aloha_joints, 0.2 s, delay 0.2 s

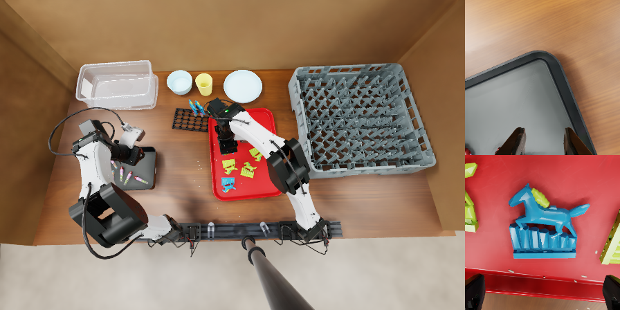R joints 38 132 111 -65 -9 115, 345 58 59, -5 16 -99, -97 -22 1, 78. L joints 35 95 70 -58 16 55, 291 385 115, 26 -17 -95, -37 -93 7, 27. Camera 29 30 895, 31 -1 -95, -2 -100 0
[0.603, 1.651, 1.213, -1.012, 0.285, 0.952, 0.29, 0.659, 2.299, 1.930, -1.133, -0.151, 2.007, 0.83]

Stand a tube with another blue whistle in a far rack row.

[0.668, 1.744, 1.334, -1.161, 0.035, 1.045, 0.30, 0.664, 2.310, 1.942, -1.134, -0.143, 2.010, 0.84]
